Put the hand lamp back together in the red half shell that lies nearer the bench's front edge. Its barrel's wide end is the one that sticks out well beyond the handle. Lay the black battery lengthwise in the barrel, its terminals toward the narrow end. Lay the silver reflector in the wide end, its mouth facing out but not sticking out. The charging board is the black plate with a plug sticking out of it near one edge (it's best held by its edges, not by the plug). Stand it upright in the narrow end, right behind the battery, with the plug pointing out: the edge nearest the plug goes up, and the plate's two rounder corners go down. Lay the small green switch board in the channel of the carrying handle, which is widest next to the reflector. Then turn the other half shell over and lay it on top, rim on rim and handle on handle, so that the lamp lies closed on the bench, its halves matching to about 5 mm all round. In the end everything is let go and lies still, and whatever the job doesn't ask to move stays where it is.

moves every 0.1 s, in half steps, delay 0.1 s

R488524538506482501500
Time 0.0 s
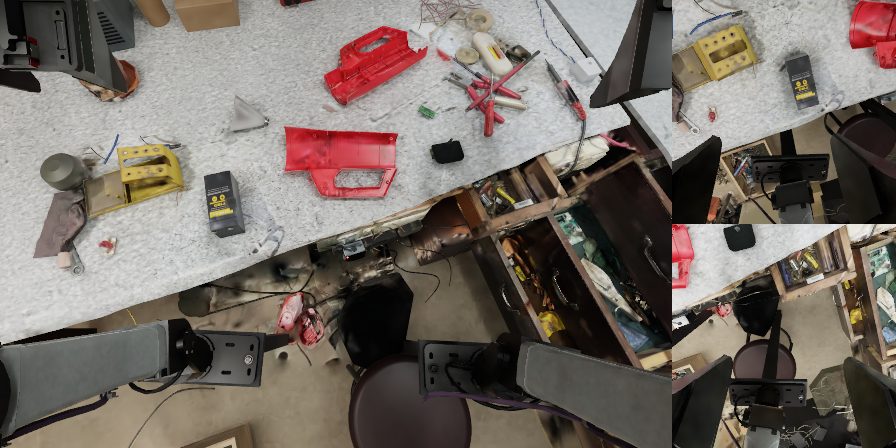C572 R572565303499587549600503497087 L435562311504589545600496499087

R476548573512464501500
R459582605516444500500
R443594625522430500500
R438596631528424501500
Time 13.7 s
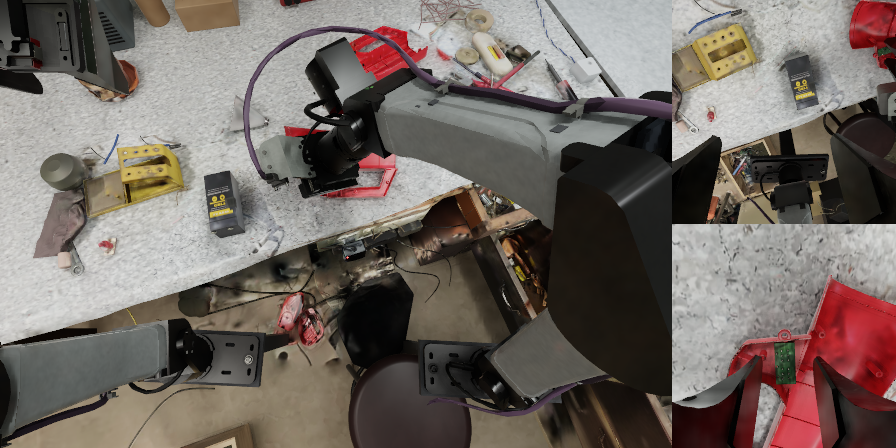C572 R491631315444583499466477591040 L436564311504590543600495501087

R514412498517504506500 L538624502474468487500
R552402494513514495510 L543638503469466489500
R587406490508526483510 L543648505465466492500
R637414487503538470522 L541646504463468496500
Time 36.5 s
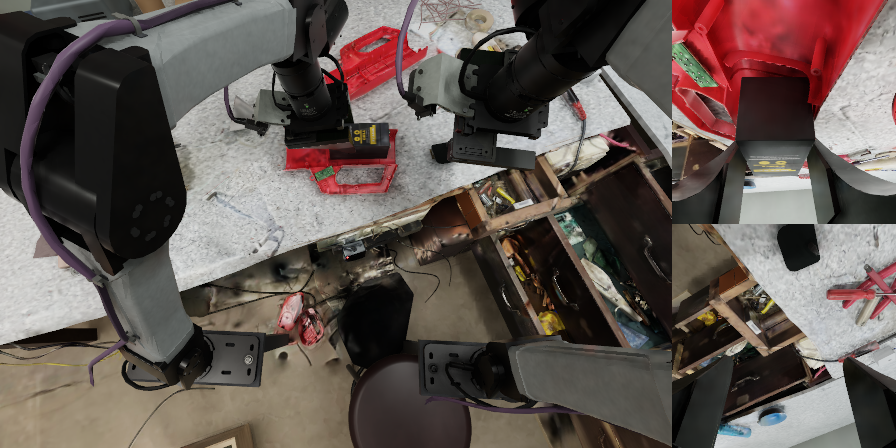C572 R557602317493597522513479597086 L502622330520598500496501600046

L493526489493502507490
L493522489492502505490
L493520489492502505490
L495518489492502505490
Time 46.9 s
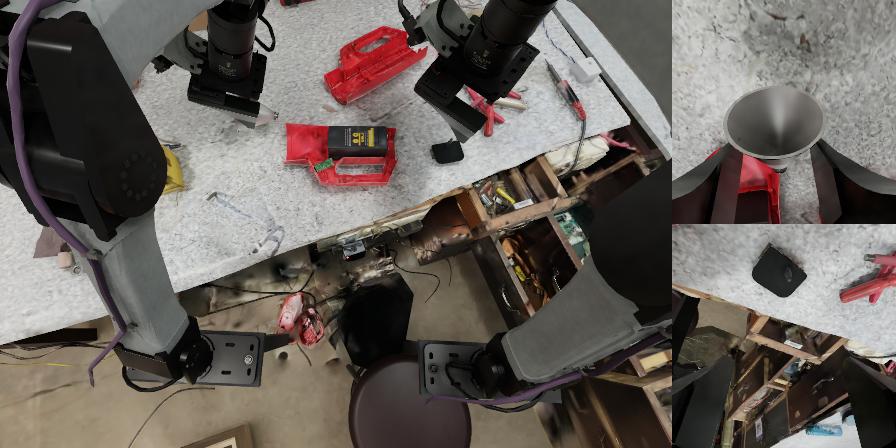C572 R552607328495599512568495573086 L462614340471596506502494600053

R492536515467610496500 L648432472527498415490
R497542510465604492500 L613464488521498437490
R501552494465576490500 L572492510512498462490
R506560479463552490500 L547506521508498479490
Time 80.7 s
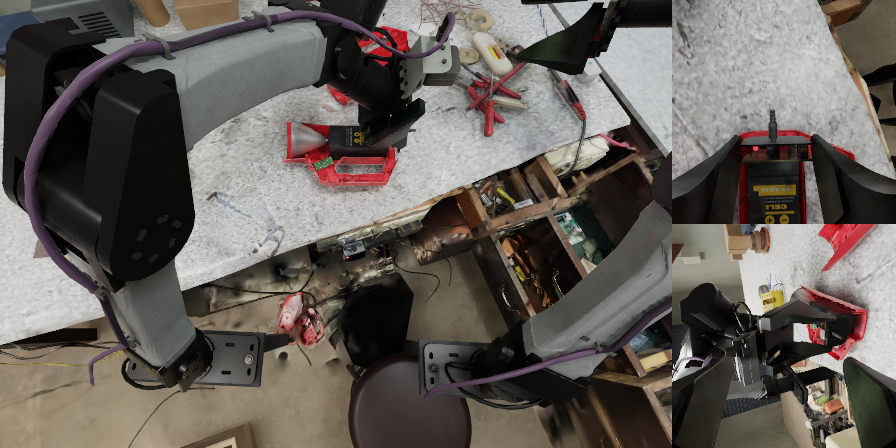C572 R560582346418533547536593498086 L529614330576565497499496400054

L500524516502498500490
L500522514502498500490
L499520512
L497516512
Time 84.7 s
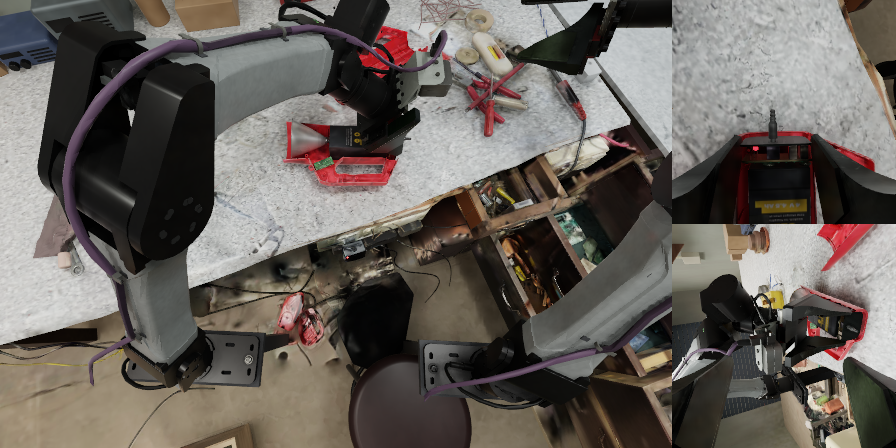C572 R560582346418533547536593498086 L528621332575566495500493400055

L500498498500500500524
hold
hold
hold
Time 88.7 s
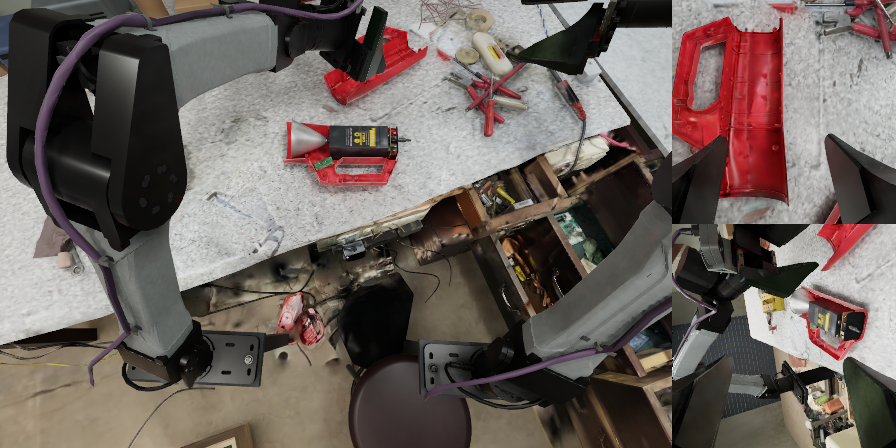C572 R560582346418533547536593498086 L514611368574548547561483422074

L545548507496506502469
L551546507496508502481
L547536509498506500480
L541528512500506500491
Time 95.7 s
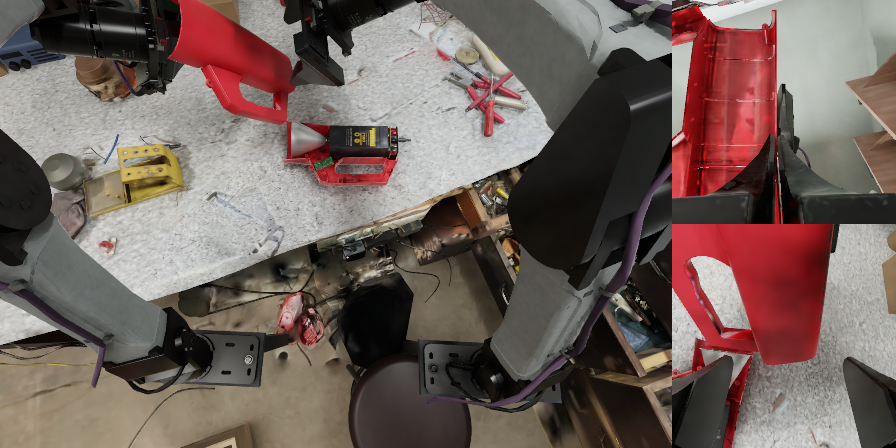C572 R481591344410544500487474596086 L459586348584544532477477594002

R506474499 L502482482495500494498
R506474499 L502482482495500494498
R506474499 L504482479495502492498
R506474499 L504482479495502492498
R506474499 L504482479495502494498
R504476500 L504482481495502492498
R502478498 L504482481495502494498
R500486498 L504482481495502494498
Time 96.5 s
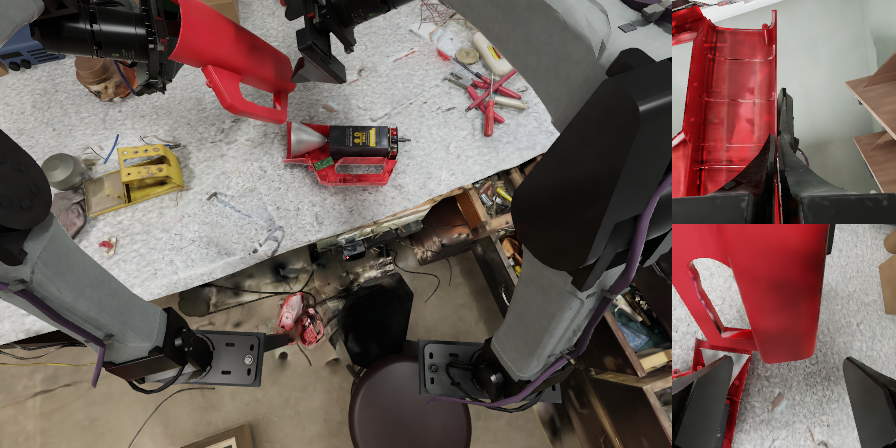C572 R482589344410543500487473595086 L459586348584544532477477594002

R500492500 L504482481495502494498
R500496500 L504482481495500494498
L504482481495500494498
L504482481495502494498
L504482479495502492498
R500496500 L504482479495500492498
L504482481495500494498
R500496500 L504482479495502492498
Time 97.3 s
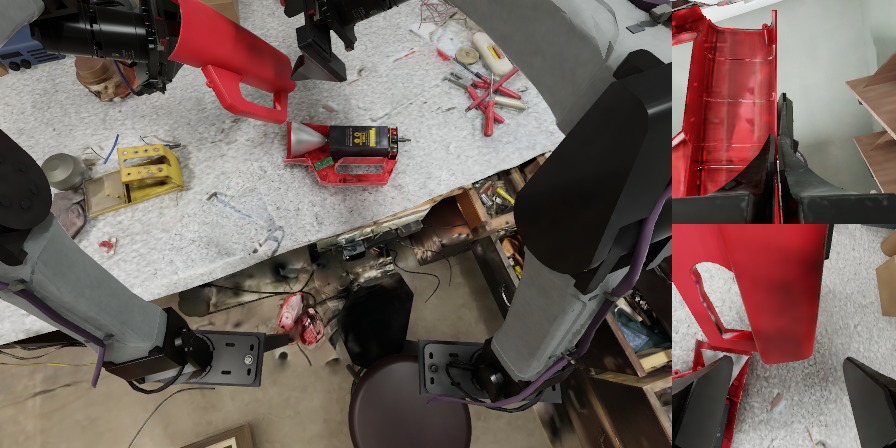C572 R482588344409542500487472595086 L459586348584544532477477594002

L504482479493502493498
L504482479493500493498
L506482479495502492498
L504482479495502492498
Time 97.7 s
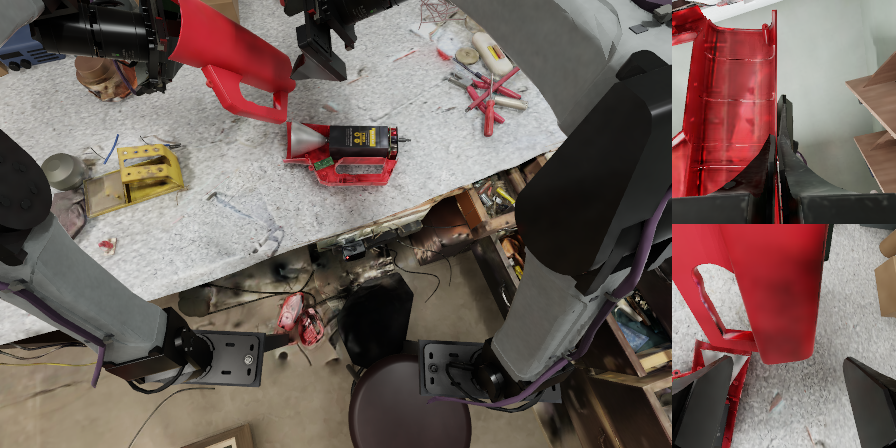C572 R482588344409542501487472595086 L459586348584544532477477594002

L504482479493502493498
R490506499500498498500 L504482479493500493498
R480510498500496498500 L506482479495502492498
R461520494498492498500 L506482479495502492498
R447532496496490498500 L504482479495502492498
R437544493494488497500 L504482479493502493498
R435562495491488495500 L504482479493502493498
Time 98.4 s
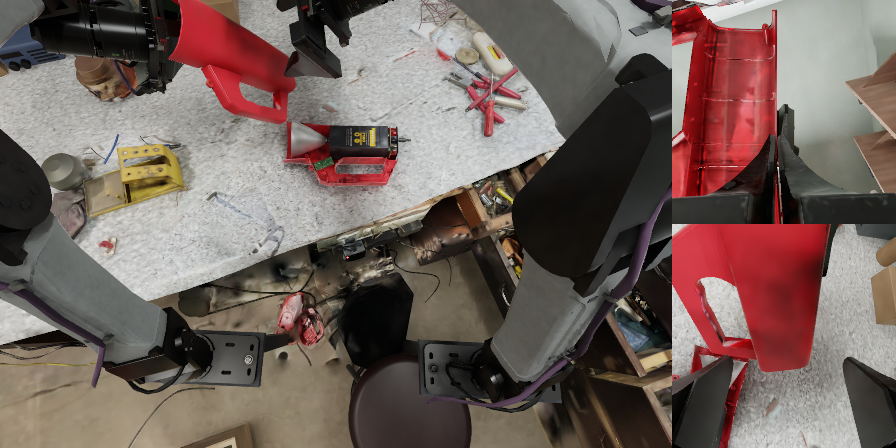C572 R477585343409541498484469594086 L459586348584544532477477594002

R450568499489490495500 L506482479495502492498
R462566502489494495500 L504482479495502492498
R472552505491496495500 L504482479495502492498
R477544507494496497500 L504482479495502492498
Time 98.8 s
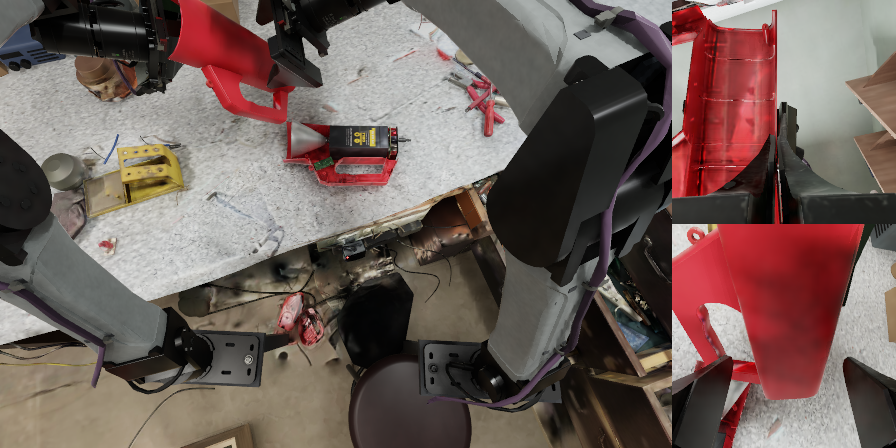C572 R472589342410542494480471594086 L459586348584544532477477594002

R479540506494496497500 L506482479495502492498
R482544504492498497500 L504482479495502492498
R482544502492498497500 L504482481495502492498
R482546502492498497500 L506482479495502492498
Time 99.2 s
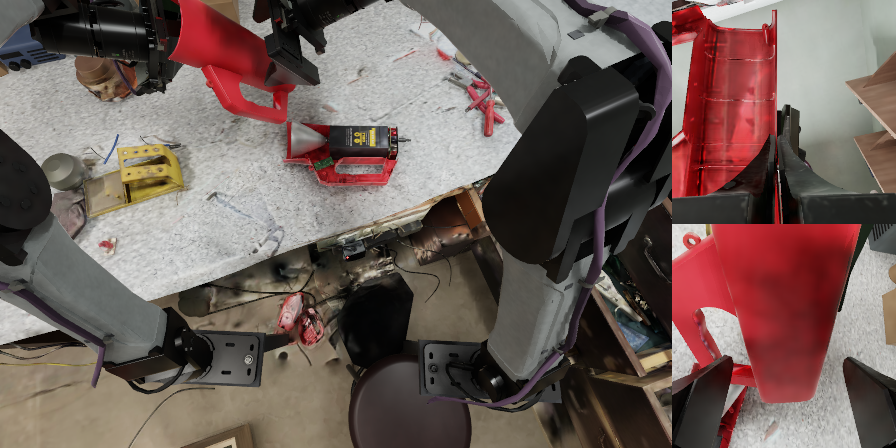C572 R472589342409542494480470593086 L459586348584544532477477594002

R484546502492498497500 L506482479495502492498
R484546502492498497500 L504482481495502492498
R484546502492498497500 L504482481495502494498
R484546502492498497500 L504482479495502492498
R484546502492498497500 L504482481495502492498
R486542504492498497500 L506482481495502492498
R490530503 L504482481495502492498
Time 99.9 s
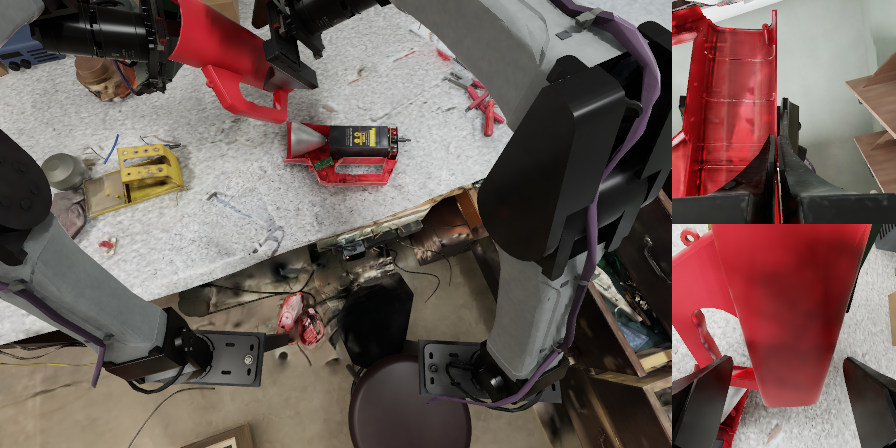C572 R470593342410543492479474594086 L459586348584544532477477594002

R494510505 L504482479495502492498
R496496502 L504482481495502492498
R496494502 L506482479495502494498
R496494502 L504482481495502494498
R498494502 L504482481495502492498
R498494502 L504482481495502492498
R498494504 L504482481495502492498
R496494502 L504482481495502492498
R496494502 L504482481495502494498
R498494504 L504482481495502494498
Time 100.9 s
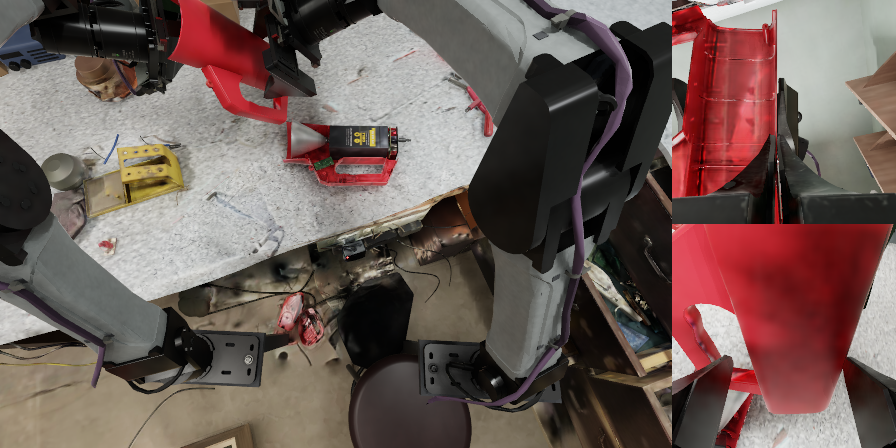C572 R470595342410544491478475594086 L459586348584544531477478595002

R498494502 L504482483497500494498
R498494502 L502482486
R498494502 L503482488
R498494502 L503482488
R498494502 L503482488
R498494504 L503484488
R498494502 L503482488
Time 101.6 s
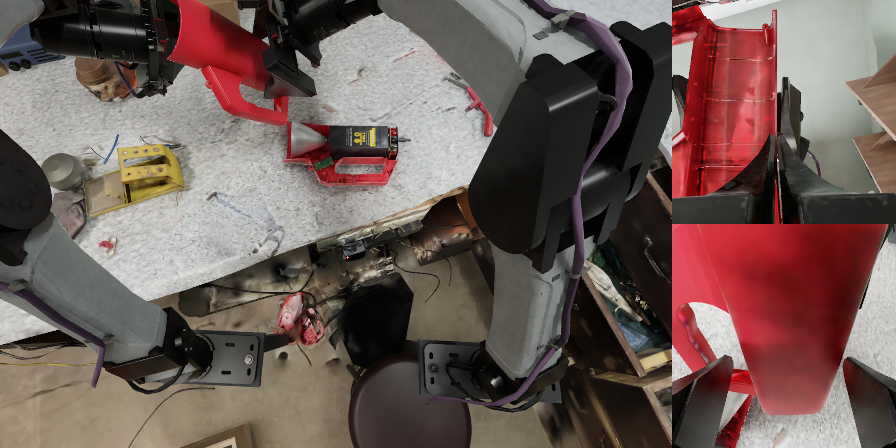C572 R470595342410544491478475594086 L459586348584544531477479595002

R498494504 L503484488
R498494502 L503486488
R498494502 L503486488
R496494502 L503486488
R498494504 L503488488
R498494502 L503488488
R498494502 L503488488
R498494504 L501488488
R498494502 L501488488
R498494502 L503488488
R498494502 L503488488
R498494502 L503488488
R498494502 L501488488
R494494505 L503488488
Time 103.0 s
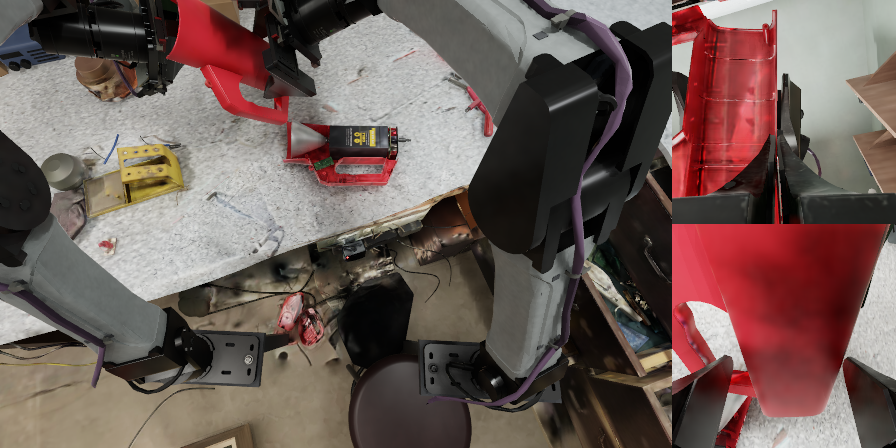C572 R470595342410544491478475594086 L459585347585543531477478595002

R492494505502500502500 L501492490
R491496507 L501496490
R487500507504498502500 L501498492
R489502507 L501498492
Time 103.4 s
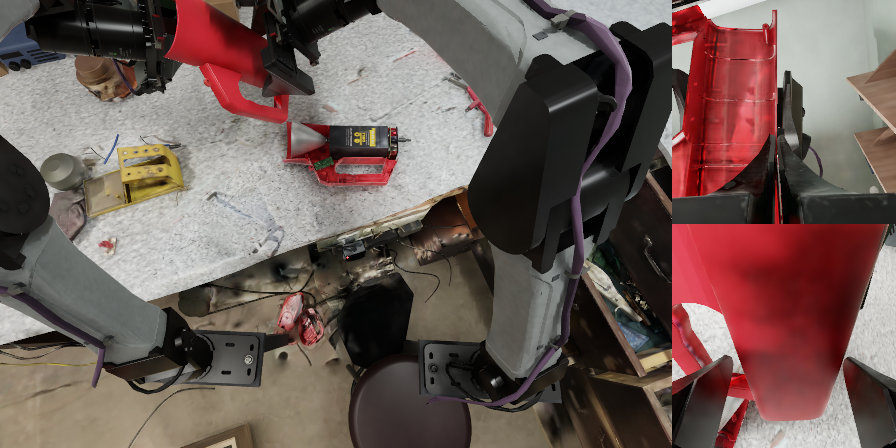C572 R469594342410543491478474594086 L460584347585543531477477595002

R491506507 L501498492
R496506502500500500500 L501498492
R500504502498500498500 L501498492
L498504496
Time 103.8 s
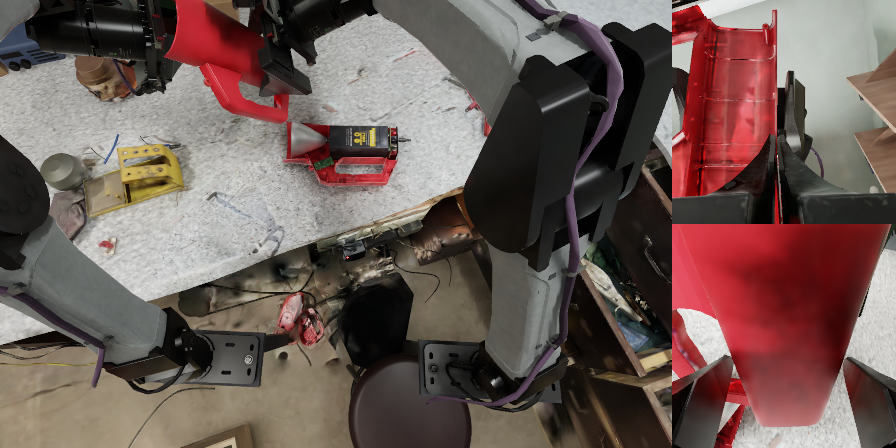C572 R468595343410543491478473594086 L460584347585543531477477595002

L496508504498500500498
R504506498496500498460 L497510506
R504508498496500498460 L495508507
R504508498496500498460 L497508506
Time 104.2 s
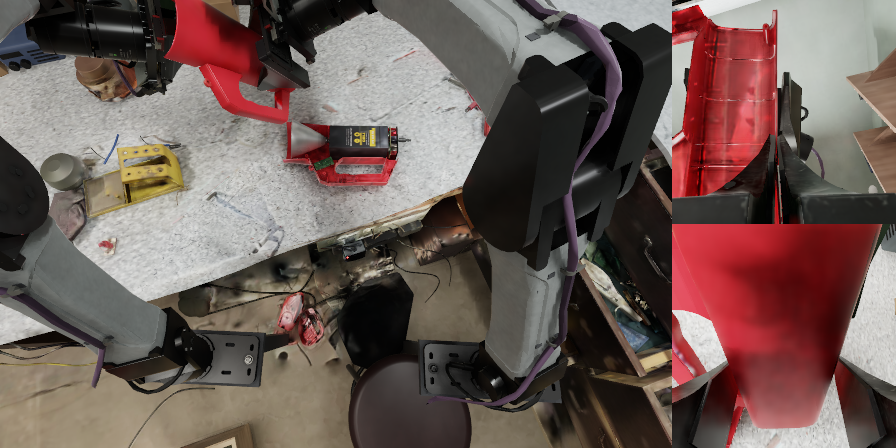C572 R468594343410543491478473594070 L460584347585542531477478595002

R502506502500500498460 L496510504
R502504502500500498460 L496510504
R502504502500500498460 L496510504
R502506502 L496510504498498502529
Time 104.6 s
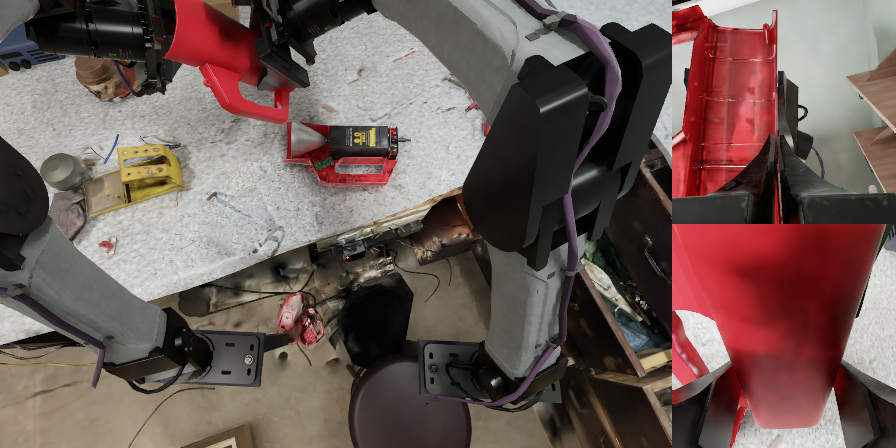C572 R468594342410543490478474594068 L460584347585542531477478595002

R502506502 L496510504498500502529
R502504502 L496510504498500502523
R502502502 L496510504
L497510506
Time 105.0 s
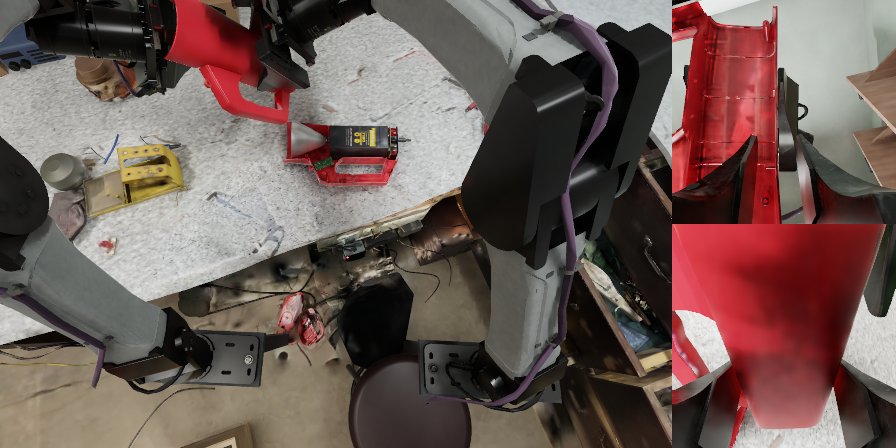C572 R468595342410543490478474594068 L460584347585542531477478595030

L497510506
L497508506
L486506502496500502500
R504502500 L475504497492502501500
R504502500 L459492488494502501500
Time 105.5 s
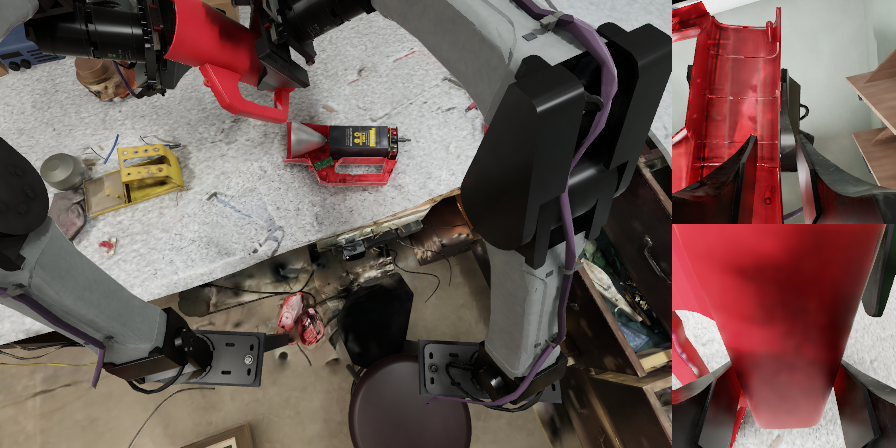C572 R468595342410543490478474594068 L459584346585543530477479595030

R502502502 L445488480494504501500
R548518493495516476490 L440476470496502500512
R593534486491532451490 L442464466500502500512
R644546470488546425490 L469426455517502508540
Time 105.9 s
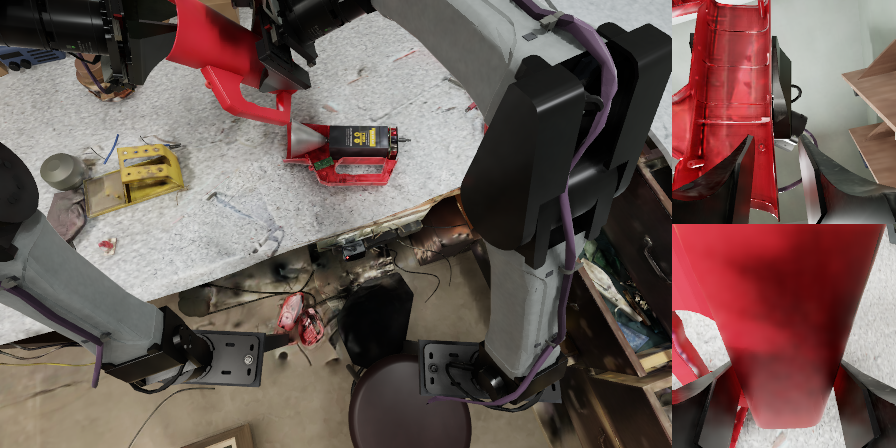C572 R470597342412547491479477595068 L450578344584543532475478594038

R676536455490552407490 L494394446532502515537
R688516449497550400490 L511406453532504515532
R689506447501548397490 L514420462528502513511
R681514446499544400490 L506458481517502508505
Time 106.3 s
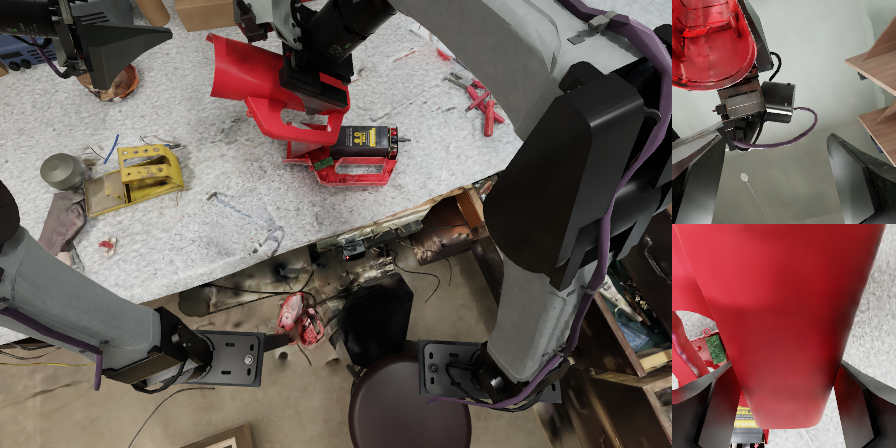C572 R490604338438578504491488599068 L448564337582543538476466591084

R677520447497540402490 L500492496506502503500
R632542453490526423490 L499514506500502502500
R592558460484516441490 L501524510
R557546472486510463490 L501524510
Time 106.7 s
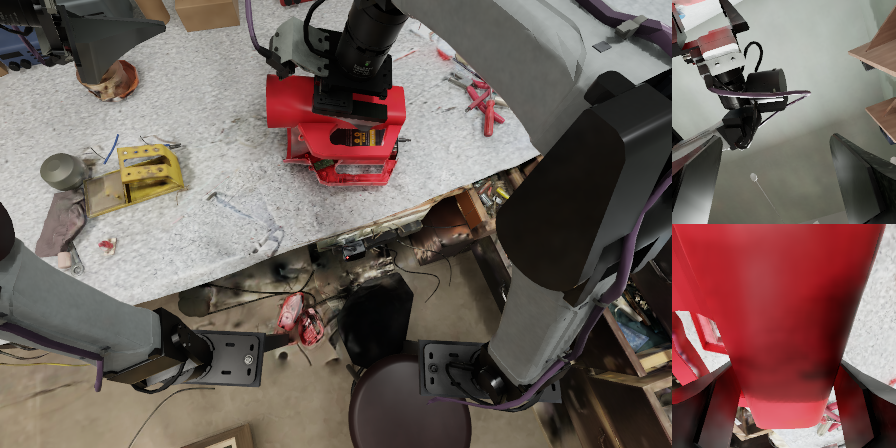C572 R510609333474596509502491600068 L449561336582543539477462590086

R534542478487506475490 L501524510
R513522491495504490490 L499518512
R498500502504504500490 L499516512
R498496504 L499514512
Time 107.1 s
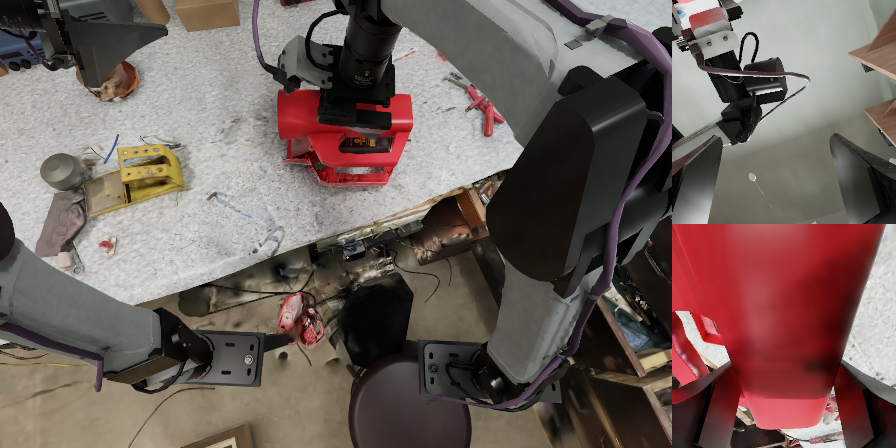C572 R513613332481598506502494600068 L449562335582543539477463590086

R500496502 L499514512
R502496500 L499514512
R502496500 L499514512
R502496500 L501514512
R504496500 L499514510
R504496500 L499514508
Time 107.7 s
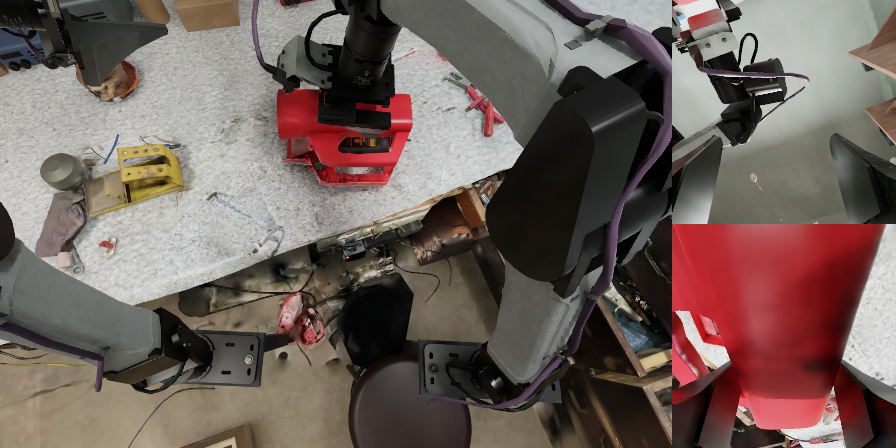C572 R512613332481598506502494600068 L449562336582543539477462589086

R504496500 L499514508
R504496500 L499514506
R504496500 L499514506
R504496500 L499514506
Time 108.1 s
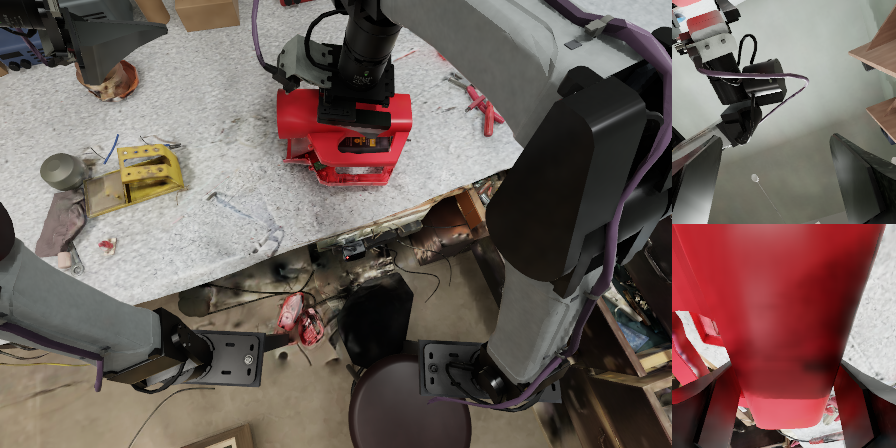C572 R512613332481598507503494600068 L449562336581542539477461589086

R504496498 L499514506
R506496497 L499514506
R506496497 L499514506
R508496497 L499514506
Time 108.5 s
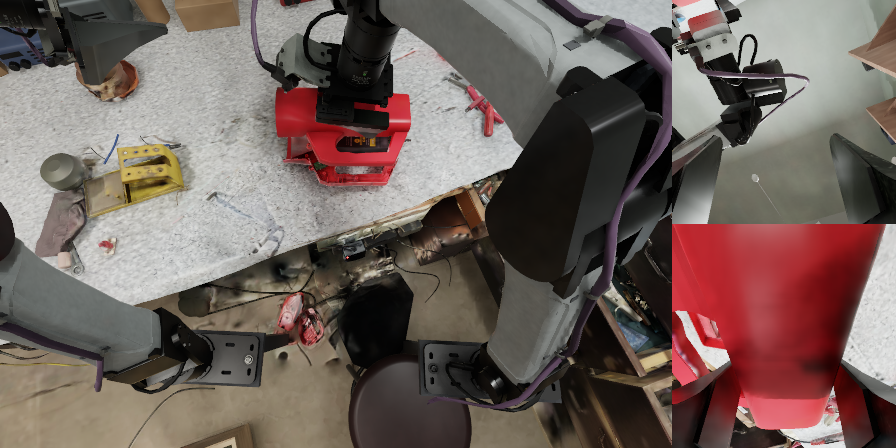C572 R512613332480598507504493600068 L449562336581542540477461589086

R508496497 L501514506
R508498497 L500512504
R508496497 L500508502
R508496497 L502504500
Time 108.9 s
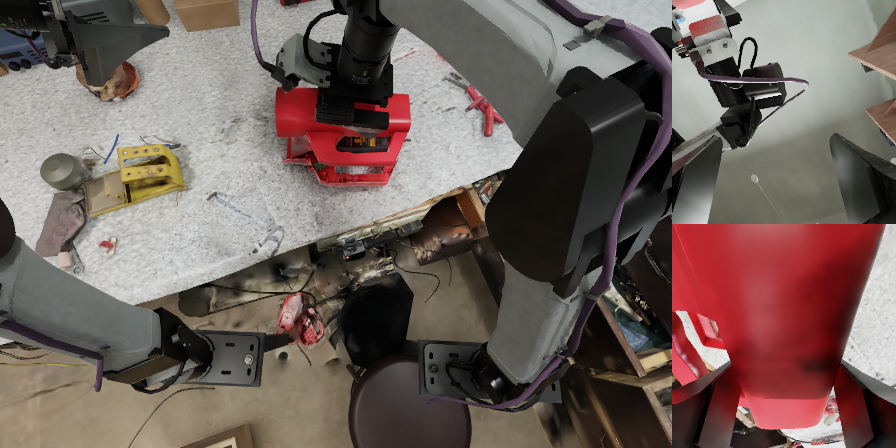C572 R512613332480598507504494600068 L448563337582542539477462589086

R508496497
R508496497
R508496497
R508496497
R508496497
R506494497
R504492500
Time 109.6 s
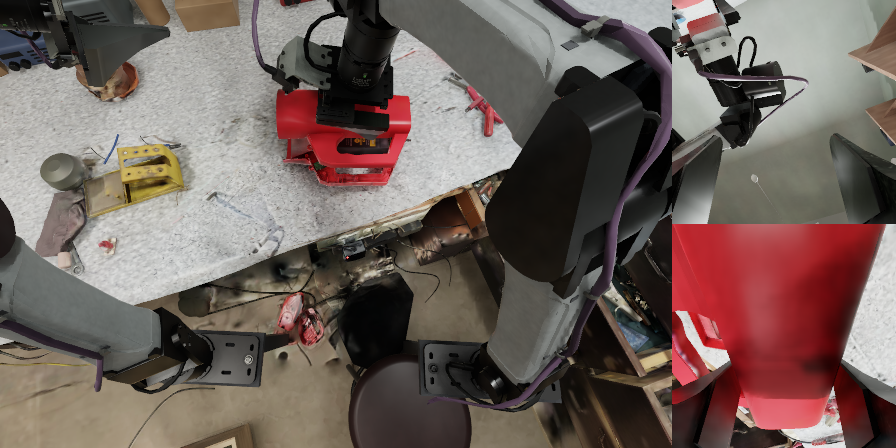C572 R512614332481598507504494600068 L448563337582542539477462589086

R502490500
R502490500
R500490500
R500500500500498502490
R498508500498498502490
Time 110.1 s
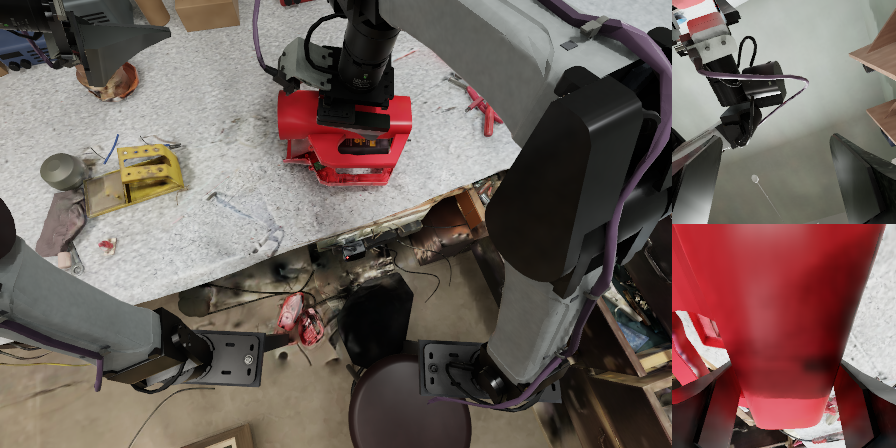C572 R513614332482598507504494600068 L449564337582543539477462590086

R496524502496498502490
R494538505494498503490
R494548503490498501490
R494556503488498499490
